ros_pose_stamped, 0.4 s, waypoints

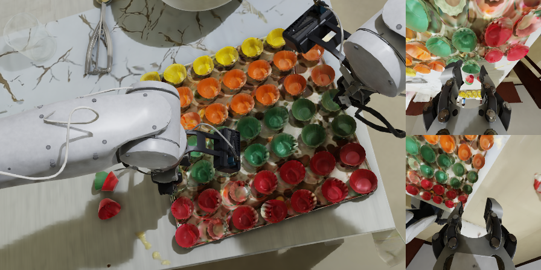R 388 -302 152, 22 13 -97, 52 -86 0, 50. L 348 28 60, 0 21 -98, -99 15 3, 34. Camera 103 -218 874, 34 20 -92, -15 -95 -27
right_pose: {position: {x: 0.3878, y: -0.3021, z: 0.1518}, orientation: {x: -0.955, y: -0.265, z: -0.125, w: 0.033}}
right_gripper: {position: 0.0505}
left_pose: {position: {x: 0.3482, y: 0.0275, z: 0.0596}, orientation: {x: -0.647, y: 0.755, z: 0.080, w: 0.070}}
left_gripper: {position: 0.0344}

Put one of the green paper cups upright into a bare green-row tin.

right_pose: {position: {x: 0.3876, y: -0.3029, z: 0.1521}, orientation: {x: -0.956, y: -0.264, z: -0.125, w: 0.034}}
right_gripper: {position: 0.0522}
left_pose: {position: {x: 0.3476, y: 0.0274, z: 0.0480}, orientation: {x: -0.647, y: 0.755, z: 0.081, w: 0.068}}
left_gripper: {position: 0.0325}
